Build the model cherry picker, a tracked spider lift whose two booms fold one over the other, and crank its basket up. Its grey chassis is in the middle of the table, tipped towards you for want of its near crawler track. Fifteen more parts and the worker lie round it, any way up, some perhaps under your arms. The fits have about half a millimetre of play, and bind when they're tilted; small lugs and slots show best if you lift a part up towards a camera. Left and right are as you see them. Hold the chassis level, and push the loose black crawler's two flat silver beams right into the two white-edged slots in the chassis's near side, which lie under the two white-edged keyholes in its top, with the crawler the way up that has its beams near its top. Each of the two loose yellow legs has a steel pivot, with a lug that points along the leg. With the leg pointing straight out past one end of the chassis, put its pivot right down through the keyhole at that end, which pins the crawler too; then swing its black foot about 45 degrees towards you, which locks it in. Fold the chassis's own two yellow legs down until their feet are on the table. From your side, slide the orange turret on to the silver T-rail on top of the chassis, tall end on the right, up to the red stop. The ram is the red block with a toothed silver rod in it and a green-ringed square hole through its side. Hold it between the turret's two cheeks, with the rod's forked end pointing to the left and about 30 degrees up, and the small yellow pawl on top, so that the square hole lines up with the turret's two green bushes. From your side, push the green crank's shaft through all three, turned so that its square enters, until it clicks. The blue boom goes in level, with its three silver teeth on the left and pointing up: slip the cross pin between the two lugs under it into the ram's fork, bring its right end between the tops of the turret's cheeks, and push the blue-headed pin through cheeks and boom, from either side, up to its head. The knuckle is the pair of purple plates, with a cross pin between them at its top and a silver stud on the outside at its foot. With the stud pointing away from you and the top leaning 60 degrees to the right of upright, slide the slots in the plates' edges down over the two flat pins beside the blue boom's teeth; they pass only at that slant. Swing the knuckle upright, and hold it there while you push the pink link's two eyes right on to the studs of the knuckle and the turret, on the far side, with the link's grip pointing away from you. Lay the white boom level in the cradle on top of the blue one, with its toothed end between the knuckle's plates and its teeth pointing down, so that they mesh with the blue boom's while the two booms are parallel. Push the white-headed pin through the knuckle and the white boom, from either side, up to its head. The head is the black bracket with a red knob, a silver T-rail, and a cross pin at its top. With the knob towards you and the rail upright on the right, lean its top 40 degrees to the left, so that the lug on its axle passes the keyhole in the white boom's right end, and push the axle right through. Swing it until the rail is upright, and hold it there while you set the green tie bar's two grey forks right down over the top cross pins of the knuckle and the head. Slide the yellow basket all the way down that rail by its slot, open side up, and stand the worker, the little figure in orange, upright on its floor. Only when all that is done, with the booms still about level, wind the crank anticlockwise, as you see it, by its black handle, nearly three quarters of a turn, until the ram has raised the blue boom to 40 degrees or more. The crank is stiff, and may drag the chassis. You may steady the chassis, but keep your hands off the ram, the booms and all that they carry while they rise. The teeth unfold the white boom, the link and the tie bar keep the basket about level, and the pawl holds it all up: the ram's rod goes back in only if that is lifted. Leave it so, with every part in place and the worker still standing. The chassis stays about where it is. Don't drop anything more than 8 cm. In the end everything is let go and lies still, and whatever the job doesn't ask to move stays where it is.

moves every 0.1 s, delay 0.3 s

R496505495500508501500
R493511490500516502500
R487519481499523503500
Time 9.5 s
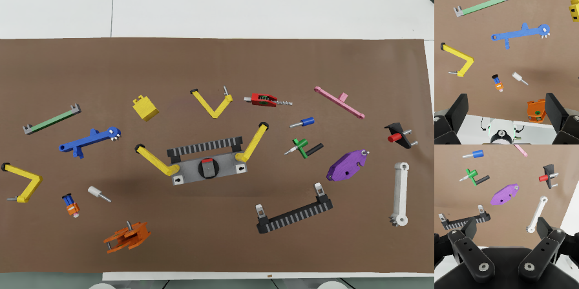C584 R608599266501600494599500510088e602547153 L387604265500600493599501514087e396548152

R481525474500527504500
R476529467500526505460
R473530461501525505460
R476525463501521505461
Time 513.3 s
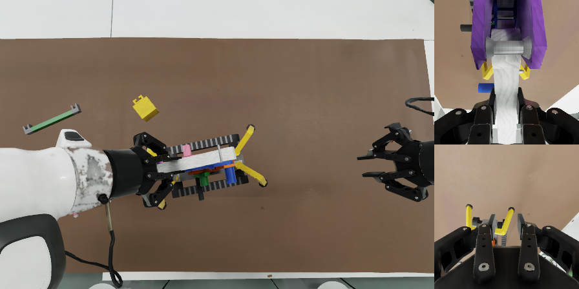C584 R581624252467594497524506403035e601545135 L480618253553584511482499598024e407547133

hold
hold
L503501501
L504501501
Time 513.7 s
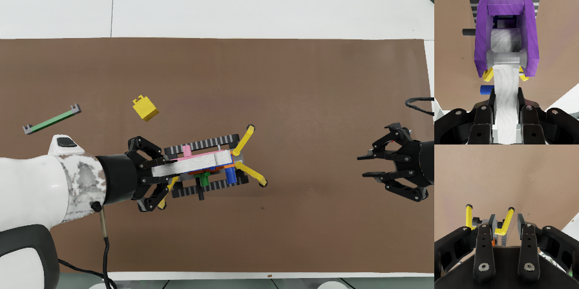C584 R581624252467594497524506403035e601545135 L478618252552584512481497598024e407547130

L504501501
L504501502
L503501502
L502501502
L502501502
L502501502
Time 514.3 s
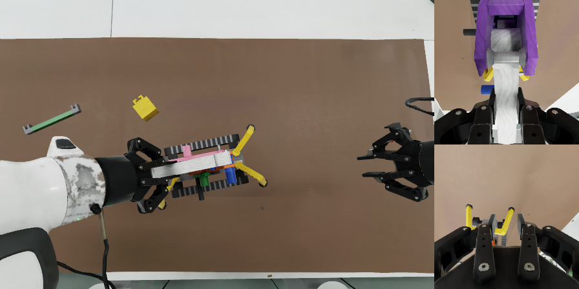C584 R581624252467594497524506403035e601545135 L478618251552584512481498598024e407547130

L502501502
L502500502
L502500502
L502499502
L502498502
L501498502
L501498502
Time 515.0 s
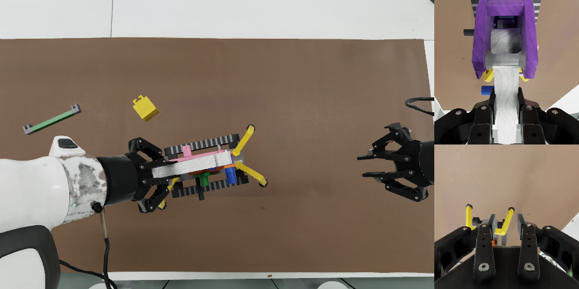C584 R581624252467594497524506403035e601545135 L478618251553584511482498598024e407547130

L500499502
hold
hold
hold
hold
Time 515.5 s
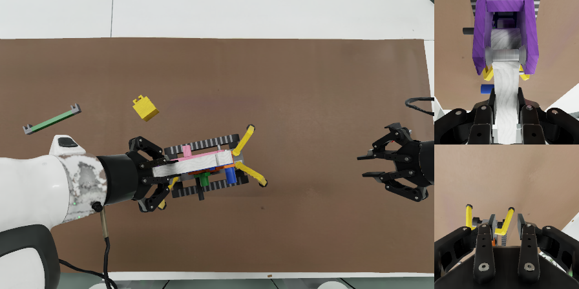C584 R581624252467594497524506403035e601545135 L479618252553584512482498598024e407547131

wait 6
L500502500499500505490
L500504500498501508490
L500505500497500511490
L499505501496500511490
L497506501495499513490
L496506501494498514490
L496507501494498515490
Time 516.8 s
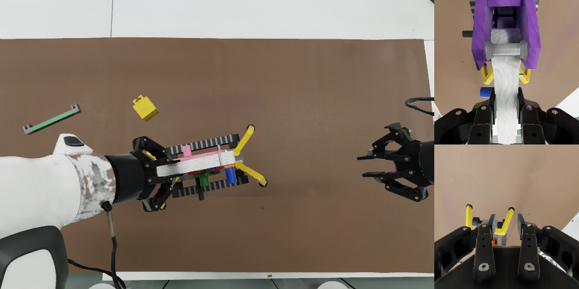C584 R581624252467594497524506403035e601545135 L480619252547588511482497598024e408547133

L496507500495498516490
L495507499495500516490
L494506498496501515490
L492505498496501513490
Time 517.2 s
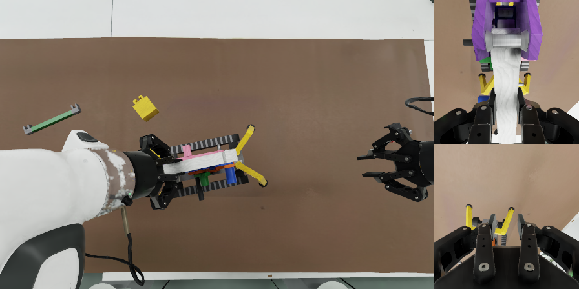C584 R581624252467594497524506403035e601545135 L480621252534594509480497598024e409547137

L490505498496500511490
L490504498497500508490
L491503498497500505490
L491502498498500504490
